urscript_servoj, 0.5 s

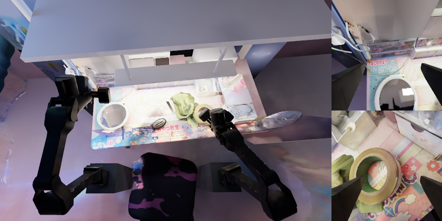R joints 20 65 32 -23 17 58, 280 -261 70, 61 -9 -79, -56 -75 -36, 86. L joints -1 70 73 -43 1 1, 354 303 270, 76 -2 -65, -4 -100 -1, 86. Camera -12 -2 902, 38 -1 -92, -1 -100 1
servoj([0.3414, 1.1267, 0.5612, -0.3949, 0.2881, 1.0059]) # right
rq_move(0) # right
servoj([-0.0167, 1.2215, 1.2741, -0.7560, 0.0111, 0.0235]) # left
rq_move(0) # left

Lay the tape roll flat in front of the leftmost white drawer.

servoj([0.3639, 1.2423, 0.6528, -0.4806, 0.3227, 1.0057]) # right
rq_move(117) # right
